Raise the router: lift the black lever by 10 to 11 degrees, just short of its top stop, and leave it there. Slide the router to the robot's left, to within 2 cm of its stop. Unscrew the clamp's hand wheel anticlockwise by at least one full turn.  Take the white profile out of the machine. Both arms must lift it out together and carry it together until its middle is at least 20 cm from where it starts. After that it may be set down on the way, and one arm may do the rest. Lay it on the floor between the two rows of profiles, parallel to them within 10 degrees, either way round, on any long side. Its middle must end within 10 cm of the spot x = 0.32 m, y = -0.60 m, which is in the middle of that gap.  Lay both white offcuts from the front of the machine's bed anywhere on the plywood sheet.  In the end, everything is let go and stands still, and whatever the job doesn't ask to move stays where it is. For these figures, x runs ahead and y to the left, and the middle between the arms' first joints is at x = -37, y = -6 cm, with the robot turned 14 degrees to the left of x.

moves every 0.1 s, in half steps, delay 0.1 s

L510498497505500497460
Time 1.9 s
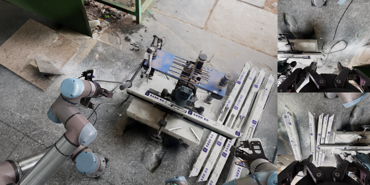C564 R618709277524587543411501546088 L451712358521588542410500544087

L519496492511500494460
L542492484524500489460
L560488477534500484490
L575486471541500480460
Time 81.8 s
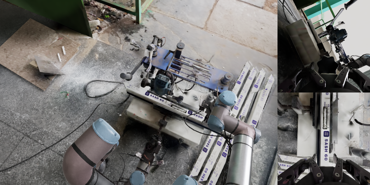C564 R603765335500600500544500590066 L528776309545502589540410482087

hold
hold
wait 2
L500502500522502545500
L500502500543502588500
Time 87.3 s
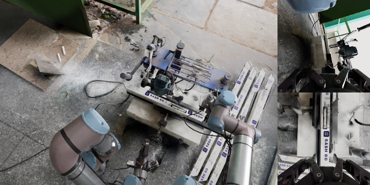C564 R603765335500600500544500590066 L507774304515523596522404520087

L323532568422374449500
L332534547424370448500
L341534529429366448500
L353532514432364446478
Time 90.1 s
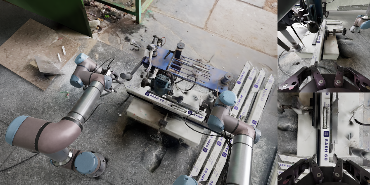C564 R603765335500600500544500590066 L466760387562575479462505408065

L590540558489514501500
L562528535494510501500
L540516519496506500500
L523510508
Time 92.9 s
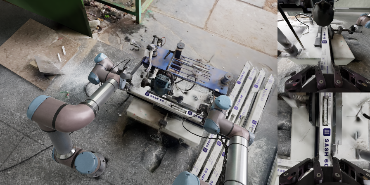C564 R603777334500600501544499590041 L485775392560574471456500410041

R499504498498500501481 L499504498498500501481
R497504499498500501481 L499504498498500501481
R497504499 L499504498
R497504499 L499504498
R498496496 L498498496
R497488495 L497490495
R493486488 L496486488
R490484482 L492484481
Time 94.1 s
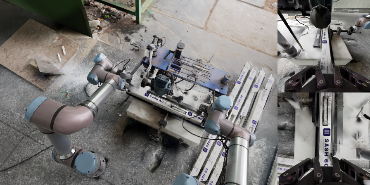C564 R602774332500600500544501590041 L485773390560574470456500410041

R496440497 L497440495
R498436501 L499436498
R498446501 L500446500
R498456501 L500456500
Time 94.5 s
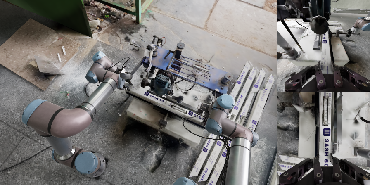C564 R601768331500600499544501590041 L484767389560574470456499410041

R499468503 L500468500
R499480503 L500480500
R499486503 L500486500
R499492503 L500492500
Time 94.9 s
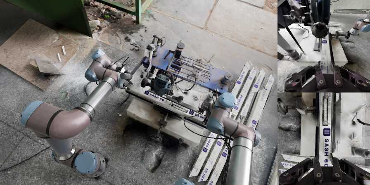C564 R601764331500600499544501590041 L484763389560574470456499410041

R499494503 L500494500
R499494503 L501494502
R499496503 L501494502
R499496503 L501494502
R497494499 L499492498
R495490496 L497490495
R491490487 L491490484
R485490476 L487490475
R477484458 L479484457
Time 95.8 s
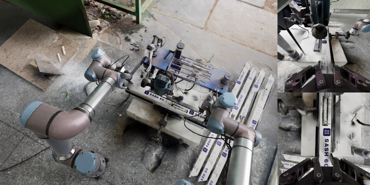C564 R601763331500600499544501590041 L484762389560574470456500410041

R470478444 L471476443
R464474424 L464472421
R461472407 L460472406
R460478380 L462478379
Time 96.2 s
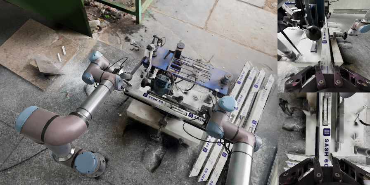C564 R598761323500600499544501590041 L481760381560574470456500410041

R463486361 L464484358
R493492352 L493492349
R521496350 L523496349
R564500366 L566498365
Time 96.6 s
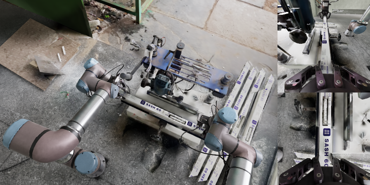C564 R595759309500600500544500590041 L478758367560574470456500410041

R600500382 L602498381
R623500399 L625498399
R637500412 L639498412
R621504430 L623502429
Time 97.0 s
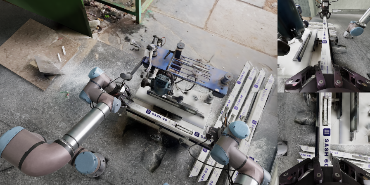C564 R605759294500600500544500590041 L488758352560574470456500410041

R601508443 L603506442
R569516463 L570514462
R542522477 L544520476
R523520488 L525518487
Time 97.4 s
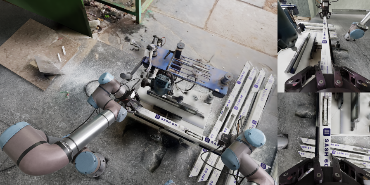C564 R618760287500600500544500590041 L501759345560574470456500410041

R511516494 L512514493
R504510498 L505510497
R500506500 L502504499
hold
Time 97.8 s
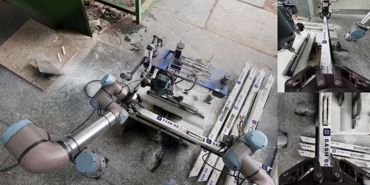C564 R620762286500600500544500590041 L503760344560574470456500410041

hold
hold
R500502500500500500523
R500500500500500500523
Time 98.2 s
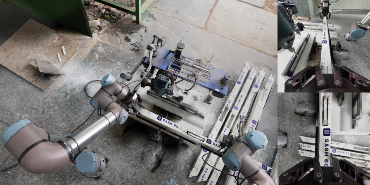C564 R620762286500600500544500590041 L503761344560574470456500410041

R488500507500500500523
R474500512500500500523
R440502528500500500516
R410504544
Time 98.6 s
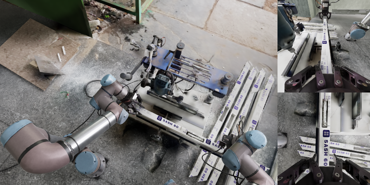C564 R618762287500600500544500590064 L503760344560574470456500410041

R377508559
R354512570
R341514577
R335514578
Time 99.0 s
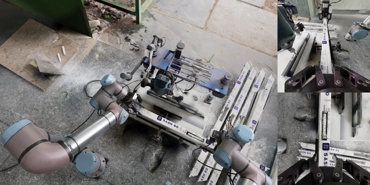C564 R604762294500600500544500590064 L503760344560574470456500410041

R353514568
R373512559
R406506544
R434504533
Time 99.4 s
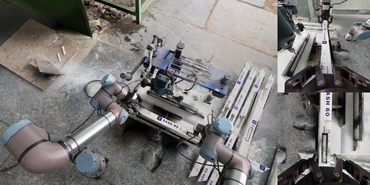C564 R587764302500600500544500590064 L503760344560574470456500410041

R459502520500500500460
R475500513500500500460
R488500507500500500460
R494498506
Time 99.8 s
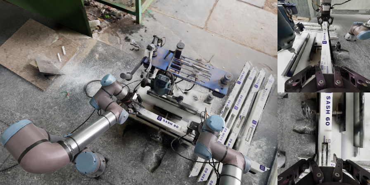C564 R582765304500600500544501590050 L503760344560574470456500410041

R497498504502500499472
R498500501500500500481
R498500501500500500481
R498500501500500500481
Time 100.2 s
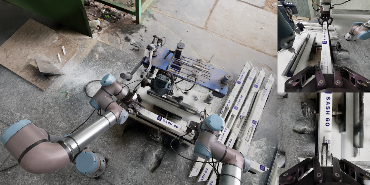C564 R582764304500600499544500590041 L503760344560574470456500410041

L500502500500500500524
L500502500500500500524
L492492502500500500524
L485484506500500500524
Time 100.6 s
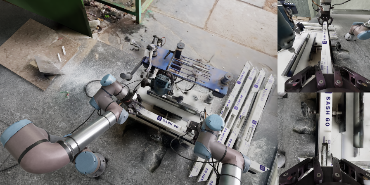C564 R582765304500600499544500590041 L503760344560574470456500410046

R501486502 L469466514500500500515
R501472502 L456446524
R509452500 L444432523
R516434500502498499490 L437424518
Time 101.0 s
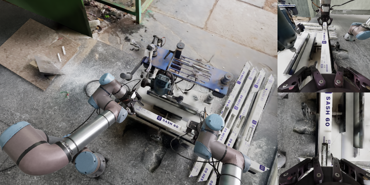C564 R581764305500600499544501590041 L500758345560574470456499410065

R551436497502492499490 L431420499
R583442494502488499490 L426420481
R630454489502480499490 L426422460
R667462485500474500490 L428426446
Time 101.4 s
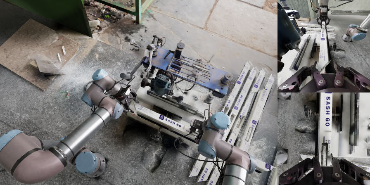C564 R588756304500600500541500591041 L492747344560574470456500410065

R695474479500466500490 L437438447
R711484475500458500490 L448450451
R719498468500446500490 L464466467
R721510463500434500490 L477478478
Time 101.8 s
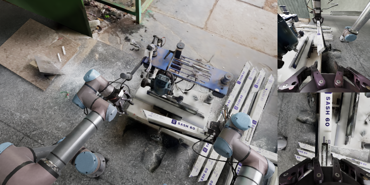C564 R608753302500600500529500596042 L485741339560574470456500410065

R722522457500424500490 L485488490
R723530454500416500490 L491494496
R722536453500412500490 L495498498
R723538450500410500490 L496498500
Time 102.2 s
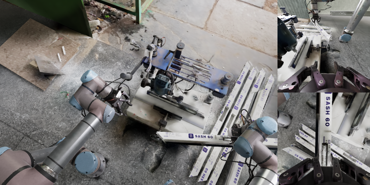C564 R637756297500600500495500600042 L483739337560574470456500410065

R722540448500408500490
R722540448500408500490
R722542448502408499490
R722542448502408499490
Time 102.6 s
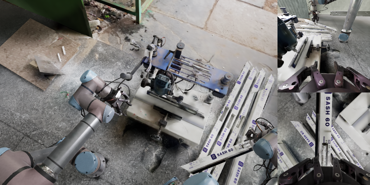C564 R660760292500600500463500593042 L483739337560574470456500410065

R711554449502412499490
R702566452500416500490
R670592458500430500490
R641614462500442500490
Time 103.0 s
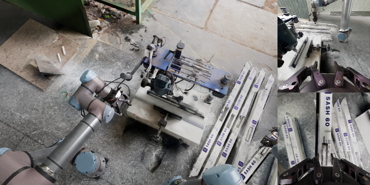C564 R688767286500600500429500570042 L483739337560574470456500410065

R604638469500458500490
R576654473500470500490
R554654478500480500490
R537654480500486500490
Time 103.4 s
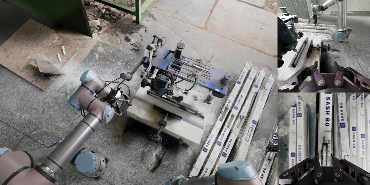C564 R700781283500600500419500558042 L483739337560574470456500410065

R524628485500490500490
R517604489500492500490
R510582493
R506566494
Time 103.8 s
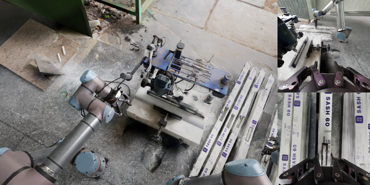C564 R704799281500600500416500554041 L483739337560574470456500410065

R503552496
R501544497
R501530497
R501520497
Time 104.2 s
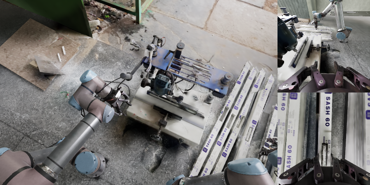C564 R704805281500600500415500553041 L483739337560574470456500410065

R501512497
R501508497
R499504498
hold
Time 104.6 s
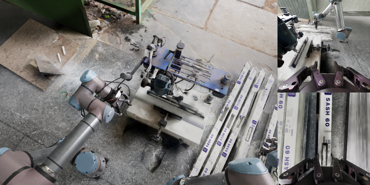C564 R704806281500600500415500553041 L483739337560574470456500410065

hold
hold
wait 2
R500496500500500500523
R500496500500500500523
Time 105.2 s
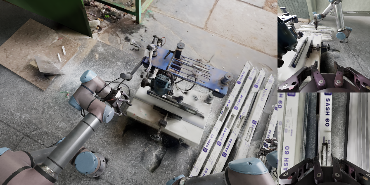C564 R704806281500600500415500553041 L483739337560574470456500410065

R500486500500500500523
R501474497500500500523
R498446492500500500515
R495420487
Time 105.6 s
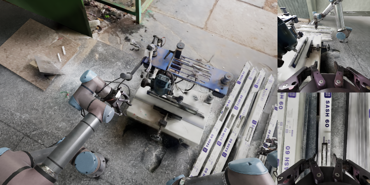C564 R704804281499600500415499553064 L483739337560574470456500410065

R492390481
R490370478
R489356476
R488348474
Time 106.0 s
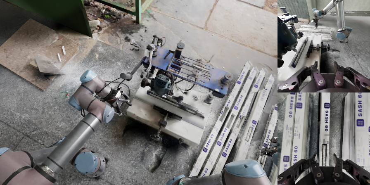C564 R703791278499600500415499553064 L483739337560574470456500410065

R488352474
R489356476
R490382481
R491408484
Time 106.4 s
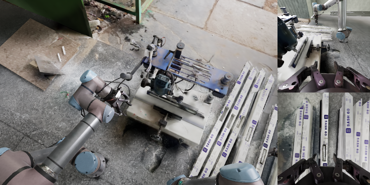C564 R702776276499600500415499553064 L483739337560574470456500410065

R494440489
R497464495
R500482496
R501490497
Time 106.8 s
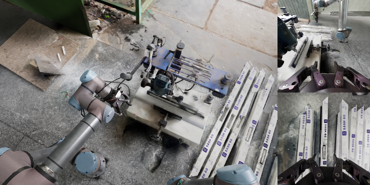C564 R701767274499600500415499553064 L483739337560574470456500410065

R502496499
hold
hold
hold
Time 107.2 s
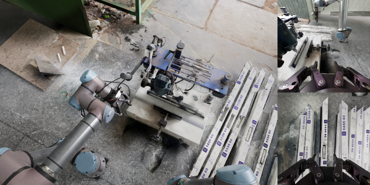C564 R701766274499600500415499553064 L483739337560574470456500410065

hold
hold
hold
hold
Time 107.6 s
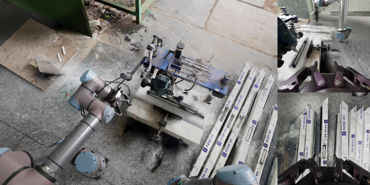C564 R701766274499600500415500553064 L483739337560574470456500410065

hold
hold
hold
hold
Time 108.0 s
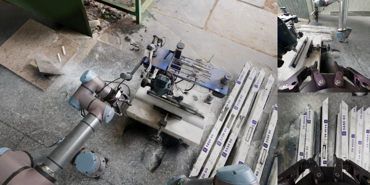C564 R701766274499600500415500553064 L483739337560574470456500410065

hold
hold
hold
hold
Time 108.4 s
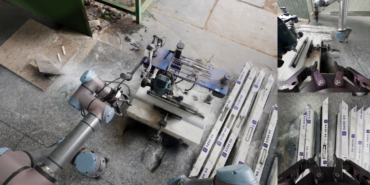C564 R701766274499600500415500553064 L483739337560574470456500410065

done
